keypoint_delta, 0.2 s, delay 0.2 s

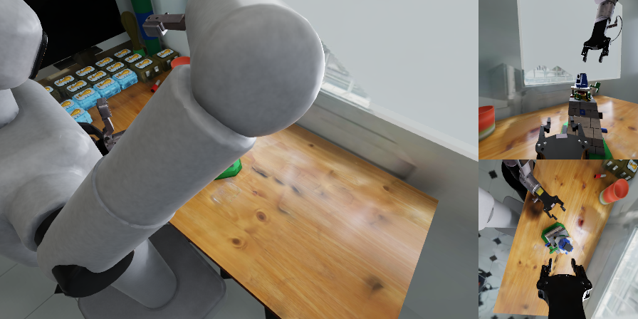R -78 393 542, -16 96 24, 33 -18 93, 50. L -224 578 620, 89 -9 44, 44 0 -90, 51. Camera 735, 0 78 62, 100 0 0

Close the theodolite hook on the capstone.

R513524477499501504466485517 L500500500502500496498500504
